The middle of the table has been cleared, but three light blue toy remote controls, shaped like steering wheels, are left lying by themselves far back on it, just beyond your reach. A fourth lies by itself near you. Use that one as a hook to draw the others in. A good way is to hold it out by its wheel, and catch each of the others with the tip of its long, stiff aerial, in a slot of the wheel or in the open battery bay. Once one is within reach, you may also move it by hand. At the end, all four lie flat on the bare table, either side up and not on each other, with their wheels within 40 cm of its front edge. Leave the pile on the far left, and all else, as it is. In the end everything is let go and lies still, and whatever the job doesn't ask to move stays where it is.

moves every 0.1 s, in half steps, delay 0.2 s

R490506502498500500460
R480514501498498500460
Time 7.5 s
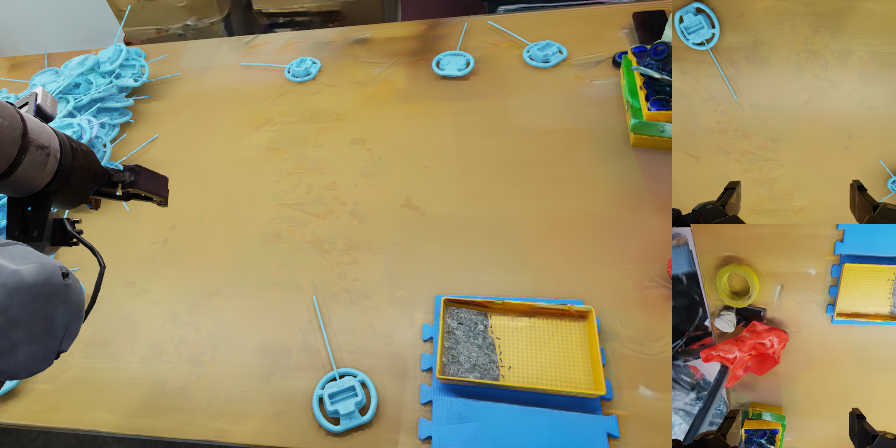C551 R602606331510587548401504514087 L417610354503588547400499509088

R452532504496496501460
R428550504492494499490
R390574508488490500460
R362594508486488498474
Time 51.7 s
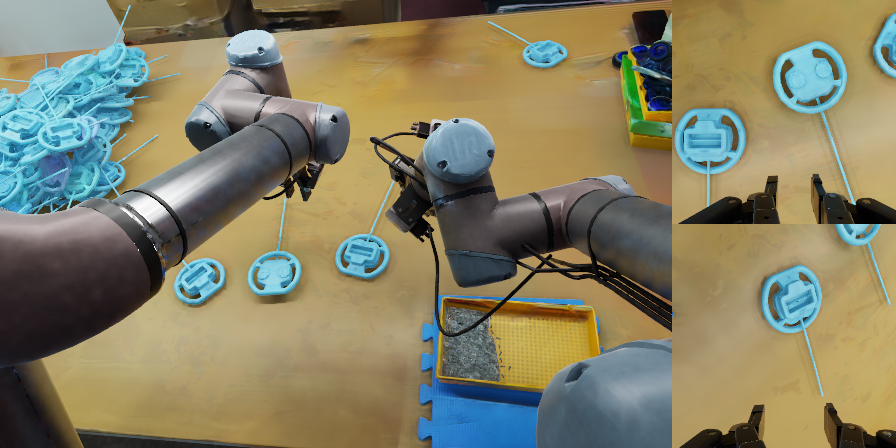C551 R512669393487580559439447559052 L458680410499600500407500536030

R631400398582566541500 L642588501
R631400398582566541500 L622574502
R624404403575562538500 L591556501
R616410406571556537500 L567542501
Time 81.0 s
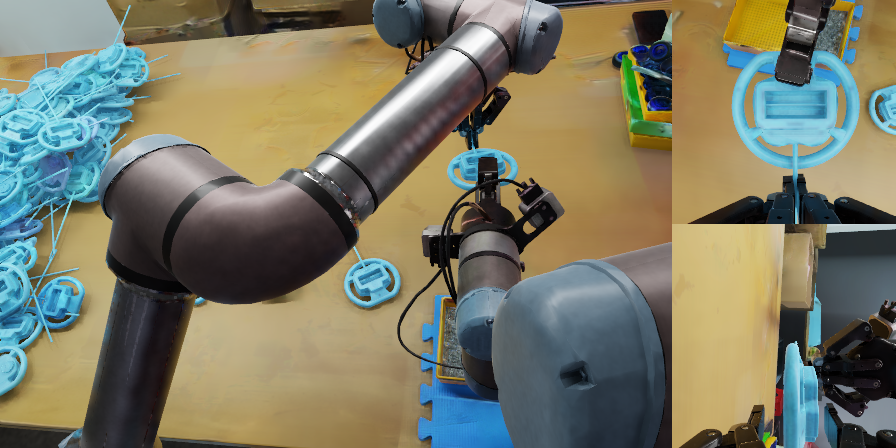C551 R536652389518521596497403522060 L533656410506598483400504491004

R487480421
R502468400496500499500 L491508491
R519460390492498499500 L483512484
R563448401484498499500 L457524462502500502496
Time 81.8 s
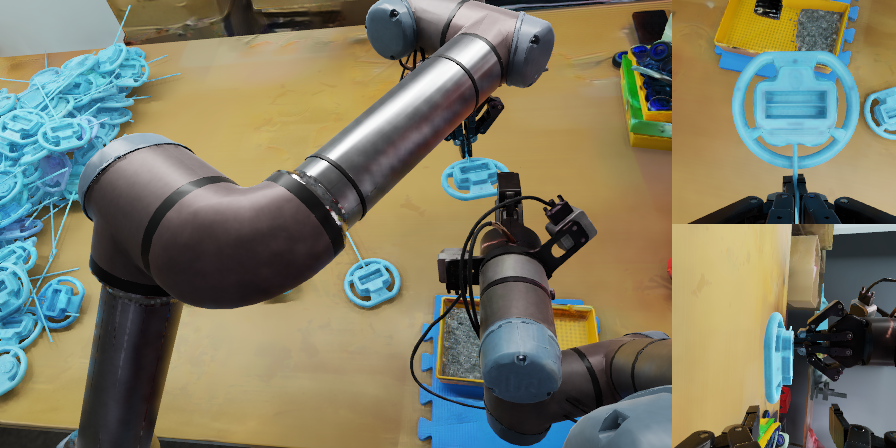C551 R543644371518529594496405530060 L528660405505598483400504491004

R662428449462496500500 L346572363511502502496
R662428449462496502500 L339576356511502502496
R662426451462496502500 L336578352511502502496
R655424455464498502500 L334580353511502502496
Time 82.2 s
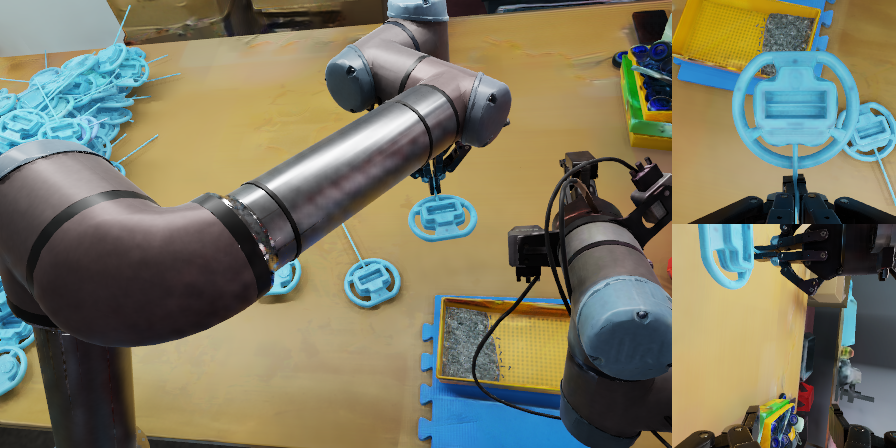C551 R563635366517544588495411545060 L510667390504599487400503492004

R649426456466498502500 L334580353511502502496
R629434461470498501500 L334580353512502502496
R612442466474498500500 L334580353512502502496
R585454474482498501500 L337578356512502502496
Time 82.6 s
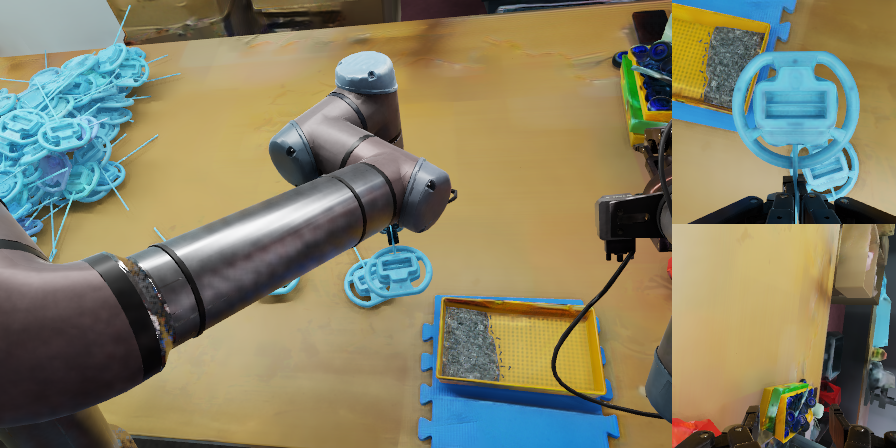C551 R582627360516557580495419559060 L491677373503600492400502493004

R564464482486498500500 L341578360510502500496
R541476489492498499500 L363582378508500501496
R525484494 L382588396508500501496
R514490498 L415600427
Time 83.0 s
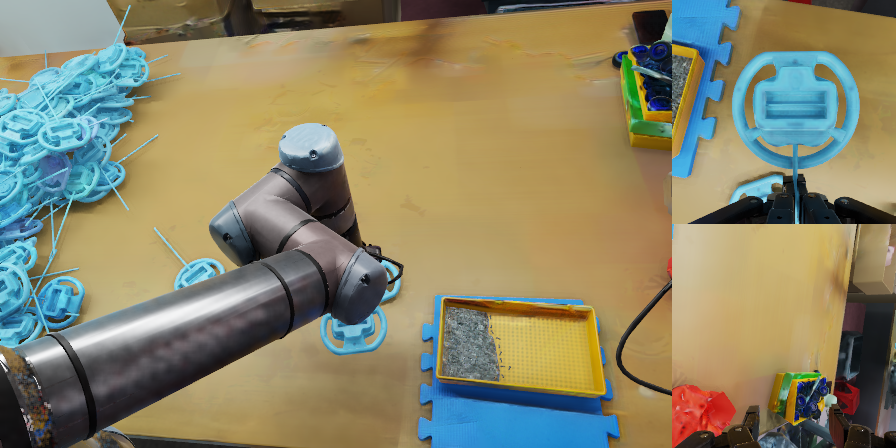C551 R592622357515564576495424565060 L471686356502600496400502494004

R506492499 L446608452
R504494499 L469600473
R502494502 L483588484
R502496502 L491570491
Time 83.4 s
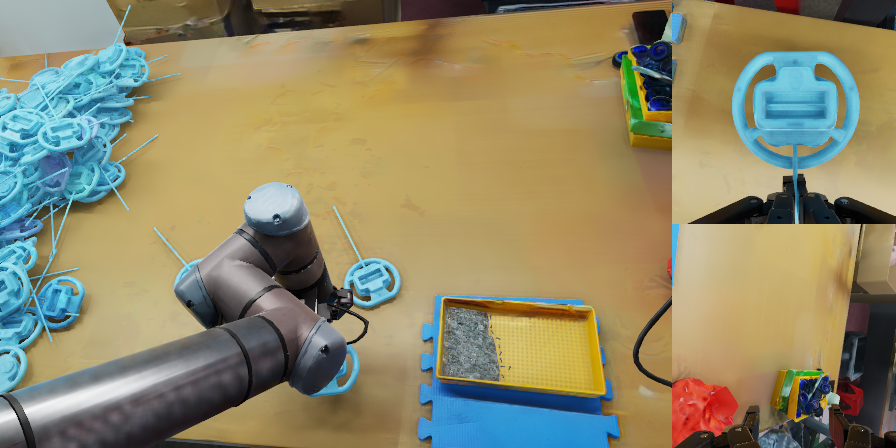C551 R593621357515565575495425566060 L462698347502600499400502494004

L495554495
L497536496
L498522498
L500512498
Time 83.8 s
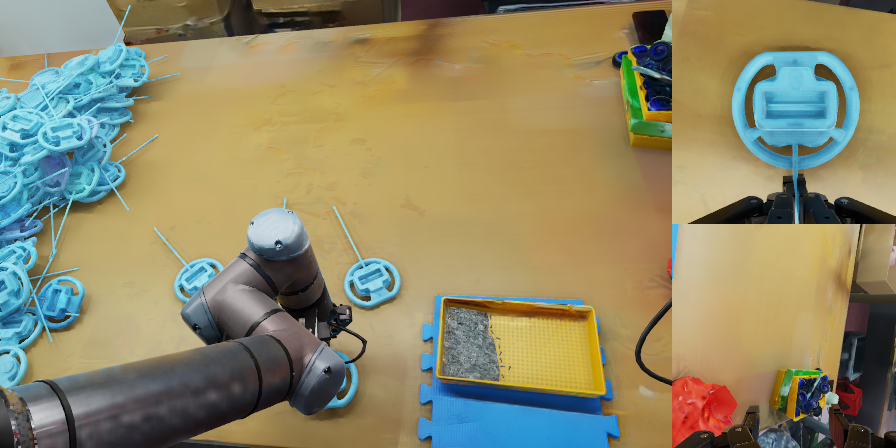C551 R593621357515564575495425566060 L461706347502600499400502494004

L500506498
L500504498
hold
L500502500500500500532
